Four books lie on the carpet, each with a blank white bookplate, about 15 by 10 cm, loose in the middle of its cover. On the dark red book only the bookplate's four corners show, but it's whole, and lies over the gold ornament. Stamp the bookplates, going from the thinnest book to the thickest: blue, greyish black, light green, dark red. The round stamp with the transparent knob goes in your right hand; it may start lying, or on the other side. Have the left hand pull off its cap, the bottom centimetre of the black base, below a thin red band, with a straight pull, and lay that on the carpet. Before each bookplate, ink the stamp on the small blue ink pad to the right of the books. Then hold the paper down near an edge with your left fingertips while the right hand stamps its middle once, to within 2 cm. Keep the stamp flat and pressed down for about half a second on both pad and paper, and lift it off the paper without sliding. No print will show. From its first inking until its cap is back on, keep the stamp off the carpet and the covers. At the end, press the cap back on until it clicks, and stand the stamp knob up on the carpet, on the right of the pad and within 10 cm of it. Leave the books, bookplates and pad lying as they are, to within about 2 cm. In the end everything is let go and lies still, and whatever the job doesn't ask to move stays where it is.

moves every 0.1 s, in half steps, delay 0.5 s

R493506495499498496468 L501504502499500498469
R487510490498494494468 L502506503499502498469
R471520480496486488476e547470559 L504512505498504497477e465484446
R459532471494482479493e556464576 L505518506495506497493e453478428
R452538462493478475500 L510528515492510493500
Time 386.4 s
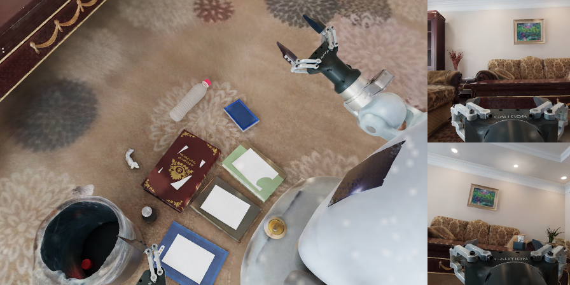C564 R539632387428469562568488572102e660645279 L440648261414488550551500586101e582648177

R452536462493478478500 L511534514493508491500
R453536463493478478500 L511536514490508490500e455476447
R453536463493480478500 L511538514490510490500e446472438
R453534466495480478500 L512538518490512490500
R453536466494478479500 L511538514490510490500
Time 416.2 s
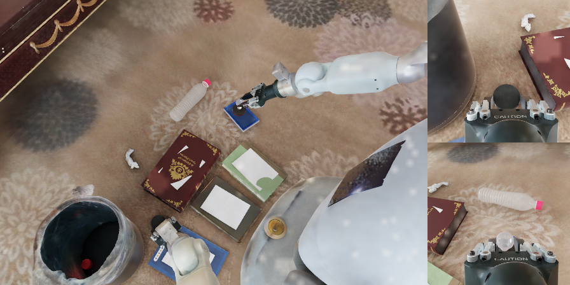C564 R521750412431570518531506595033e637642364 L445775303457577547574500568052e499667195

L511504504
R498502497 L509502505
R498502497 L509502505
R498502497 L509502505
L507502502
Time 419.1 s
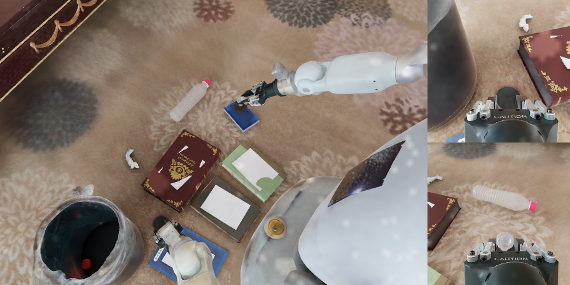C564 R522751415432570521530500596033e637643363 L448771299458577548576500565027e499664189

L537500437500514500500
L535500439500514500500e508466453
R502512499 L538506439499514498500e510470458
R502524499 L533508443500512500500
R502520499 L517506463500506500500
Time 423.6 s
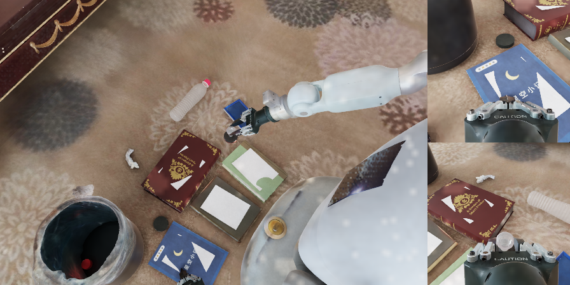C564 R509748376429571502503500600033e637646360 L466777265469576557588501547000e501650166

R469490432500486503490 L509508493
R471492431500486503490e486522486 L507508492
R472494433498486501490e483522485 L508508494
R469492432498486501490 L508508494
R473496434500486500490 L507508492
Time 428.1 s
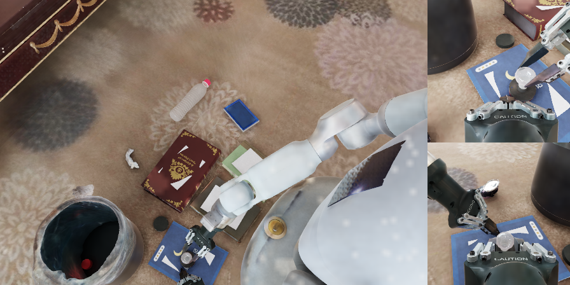C564 R470766271447570451432500573033e584670338 L466777265469576557588501547000e501650166

R506508508 L508508494
R506508508 L508508494
R506508508 L507508492
R502498503 L507508492
R497488500 L508508494
R498458501 L508508494
R498432507 L507508492
R493430508 L507508492
R498434520498502504490 L508508494
R509436534498506501490 L508508494
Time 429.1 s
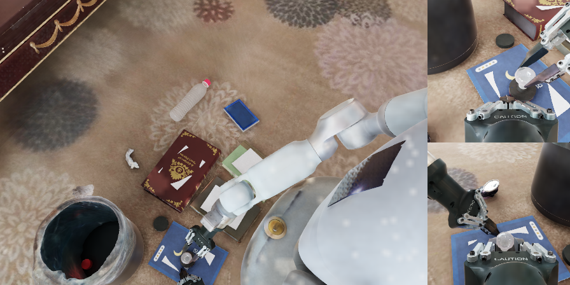C564 R470766271448570452432500573033e584670340 L466777265469576557588501547000e501650166

R508450532 L507508492
R510464535498508501490 L508506494
R517476550498510501490 L506504495
R525488570500514500490 L503500500
R524494568498514501490 L502494506
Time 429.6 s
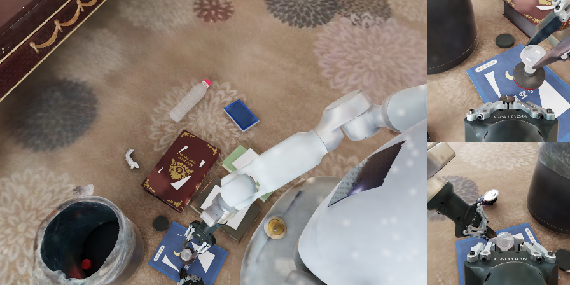C564 R472752275447571453433500575033e589668345 L466777265469576557588501547000e501650166

R526496564498514501490 L500484513
R524496568500514500490 L498472517
R522494567498514501490 L498462520500504500500
R522494567498514501490 L500456523
R525498567500514500490 L503460526503504500500
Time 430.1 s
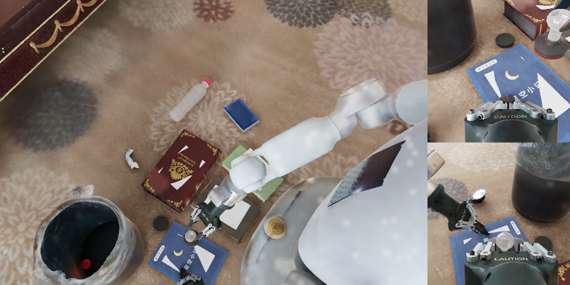C564 R476747288443570458440500580033e599665351 L466777265469577556588501547000e501650166

R524496565501514502490 L508466532504506502500
R522494567500514503490 L509476531501508502500
R525496567498514501490 L511478532501508502500
R524496568500514500490 L512482534501508502500
R522496567500514500490 L515488534500508500500
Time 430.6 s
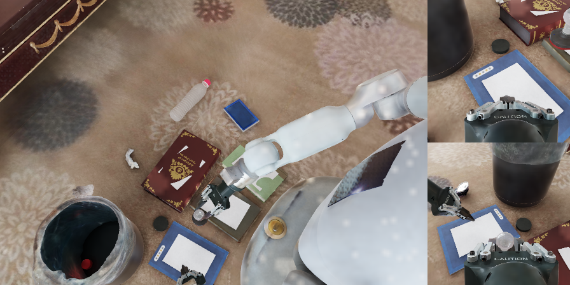C564 R482747305439571465451500587033e610661355 L468770269471577557589500545000e499647165

R522496567498514501490 L514490537502510499500
R524496568498514501490 L516492539503510500500
R525496570501514502490 L514494537501510502500e504514512
R525496570501514502490 L519496536502510499500
R524496568500514500490 L513496536503508500500
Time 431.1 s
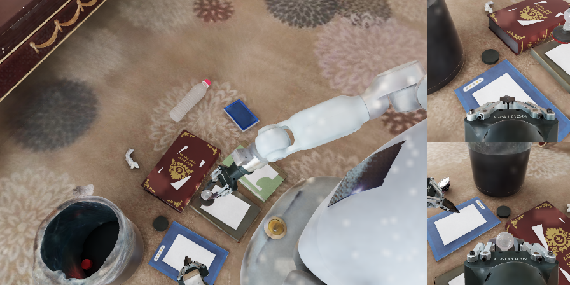C564 R488747321435571473462500592033e619657358 L471767275475578558592501539000e498648165

R525496570500514500490 L509496534501510502500
R523496571501514502490 L515498534500510500500
R526500571500516500490 L512496534501510502500
R525498570500516500490 L516496536501510502500
R525496570501514502490 L516498533500510500500
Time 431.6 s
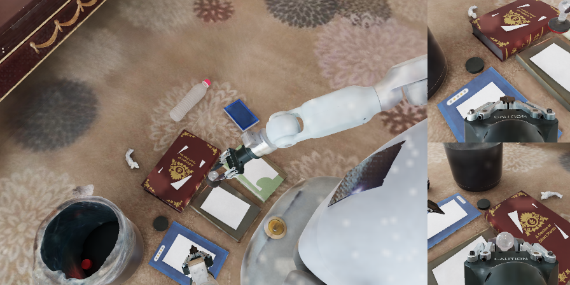C564 R494747338432571481473500596033e626653360 L475766284480577561595500531000e498651169

R526498571501514502490 L514496537502510499500
R526500571500514500490 L512496534503510500500
R525498572500514500490 L513496533501510502500
R525496572500514500490e519492495 L516498533500510500500
R526496571500514500490e519494492 L514496537500510500500
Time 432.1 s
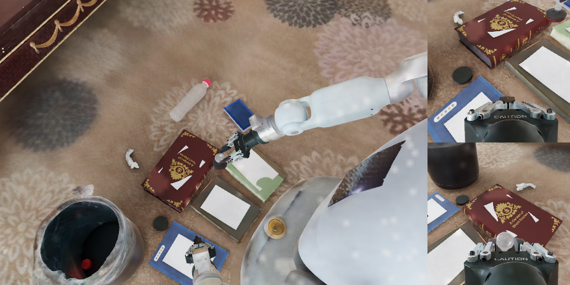C564 R500747355430570490486500599033e632649361 L480766291486577562598500522000e497653173

R526498571500514500490 L513496536501510502500
R526498571501514502490 L515496534501510502500e503514520
R526498574501514502490 L516498533500510500500e503516520
R529498572500516500490 L513496536502508499500
R527496573500516500490 L509496534503508500500
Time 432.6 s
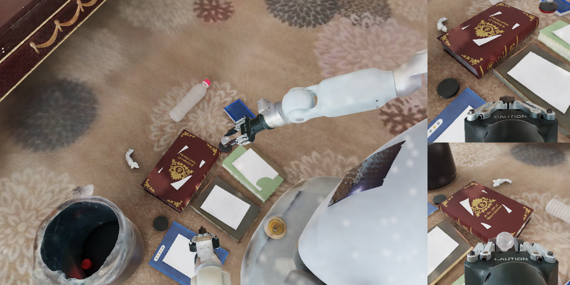C564 R506747372429570498498500600033e636646361 L484766299491577563599500513000e495656177

R523496571501514502490 L513500533501510502500
R525498572503514500490 L516502533500510500500
R526498571502514499490 L515504534500510500500
R527496573500514500490 L512508531501510502500
R527502573501514502490 L507518522501506502500
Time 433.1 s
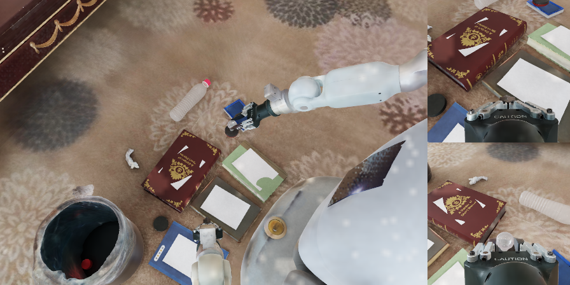C564 R513747388429570507511501599033e639644361 L488766307497577564600500505000e495659183

R525506572501514502490e497510492 L506524513500504500500
R520526561500512500490 L501524502
R516542546500510500490 L498518497
R510532525 L496510495
R504528515 L499504498
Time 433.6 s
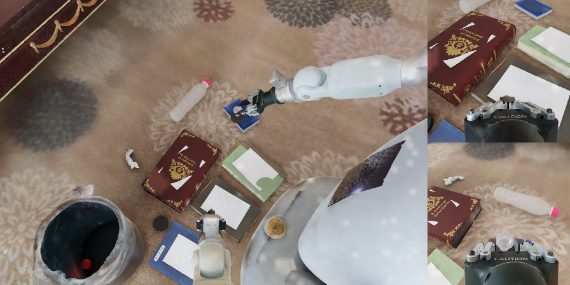C564 R519748405431571516523500597033e639644361 L492769314501577564600501497000e494662188

R497528510 L499504498
R501534504 L500504497
R501526504 L500504497
R502516506 L499506496
R502512503 L501506494
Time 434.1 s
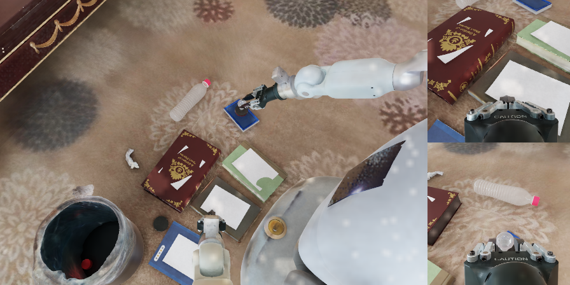C564 R523756414432571521529500596033e636648360 L492773313502577564600500496000e495663190

R502510503 L501506494
R501510502 L501506494
R501508502 L501508494
R503506500 L499508493
R506510498 L501510492
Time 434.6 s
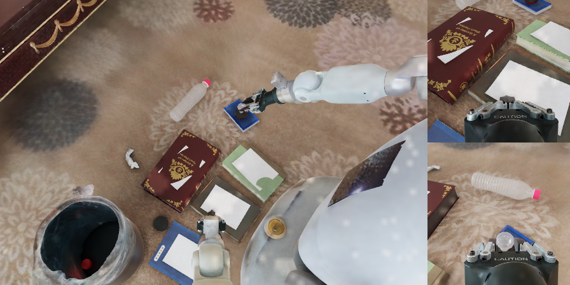C564 R524763414433571521529500596033e632651358 L492773313502576564600500496000e495663190

R506508498 L501510492
R506508498 L501510492
R506508498 L501508492
R506508498 L501508492
R506508498 L501508492
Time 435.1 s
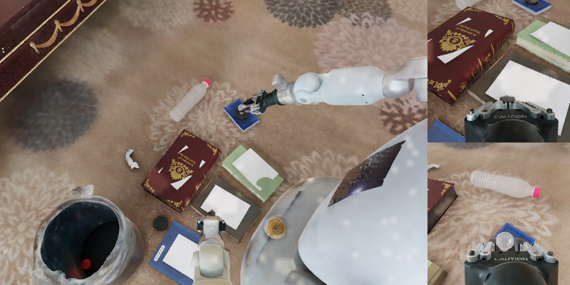C564 R524764414431570521529500596033e631652358 L492773313502576565600500496000e495663190

R506508498 L501508492
R506508498 L501508492
R506508498 L501508492
R497498500 L501508492
R491486502 L501508492
R489452496 L501508492
R487420490 L501508492
R483412472502494503490 L501508492
R480424452501490504490 L501508492
R482454435498488501490 L501508492
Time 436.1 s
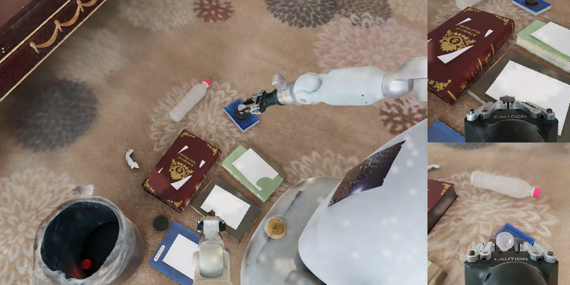C564 R524764414432571521529500596033e633650358 L492773313502576565600500496000e495663190

R483470434500486500490 L501508492
R482484430501484502490 L501508492
R485494430500484503490 L501508492
R484496428498484501490 L501508492
R484494431500484500490 L501508492
